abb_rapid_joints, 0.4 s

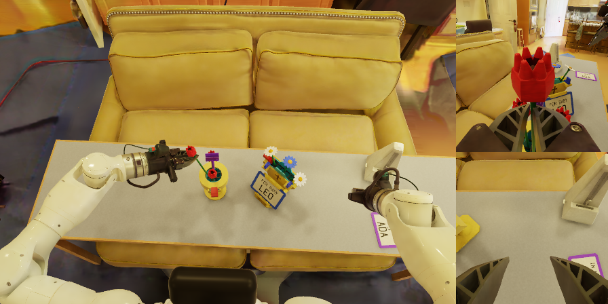R joints -67 37 56 -117 123 40 -6, 386 -434 469, 50 -1 -87, -2 -100 0, 44. L joints 17 -15 -6 -98 -74 5 -44, 481 100 500, 34 -89 -32, -93 -37 5, 5. Camera 12 -34 1450, 46 2 -89, 4 -100 -1
T_ROB_R: MoveAbsJ [-67.1,36.7,55.5,-117.2,122.9,40.2,-6.2], vmax, fine, tool0;
T_ROB_R: g_MoveTo 43.7;
T_ROB_L: MoveAbsJ [16.6,-14.8,-5.9,-98.2,-73.9,4.9,-43.7], vmax, fine, tool0;
T_ROB_L: g_MoveTo 5.2;

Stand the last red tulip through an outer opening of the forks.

T_ROB_R: g_MoveTo 44.4;
T_ROB_L: MoveAbsJ [19.5,-16.8,-4.0,-96.9,-72.3,0.8,-42.0], vmax, fine, tool0;
T_ROB_L: g_MoveTo 0.0;
